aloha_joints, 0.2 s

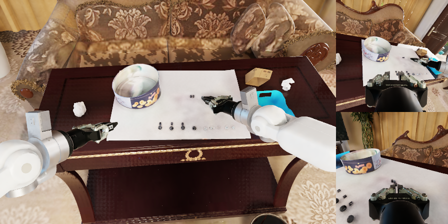R joints 29 50 -86 72 100 -2 -3, 777 -117 42, 75 51 -42, 55 -84 -4, 7. L joints -83 -20 119 -115 -128 17 -7, 566 197 169, 71 -50 -50, -36 -86 37, 24. Camera 86 58 765, 66 -3 -75, -5 -100 0
[-1.448, -0.341, 2.081, -2.002, -2.228, 0.291, -0.127, 0.23, 0.505, 0.879, -1.500, 1.263, 1.754, -0.027, -0.048, 0.06]

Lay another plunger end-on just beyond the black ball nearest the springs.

[-1.448, -0.341, 2.081, -2.002, -2.228, 0.291, -0.127, 0.24, 0.578, 0.882, -1.485, 1.366, 1.869, -0.199, 0.120, 0.00]
